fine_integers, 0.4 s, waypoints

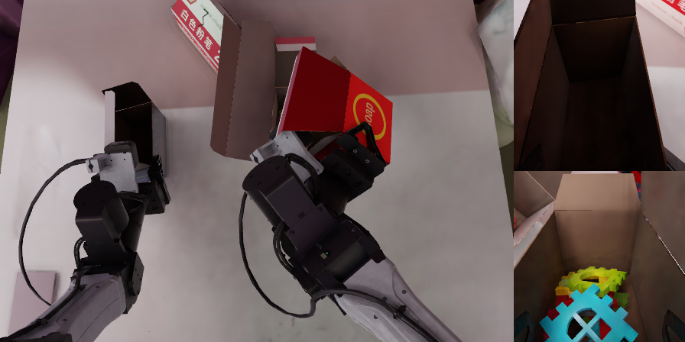R 375 -60 187, 80 -27 -53, 30 -59 75, 81. L 379 275 62, 84 8 -54, 11 -99 2, 65. Camera 160 -14 873, 25 10 -96, 4 -99 -10
37483,-6012,18677,21443,8644,9718,8146,37947,27475,6187,-27189,-1677,-14945,6496

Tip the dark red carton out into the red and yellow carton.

37493,-6223,19309,21331,8439,9755,7576,37618,28089,5928,-26863,-1999,-14828,5969
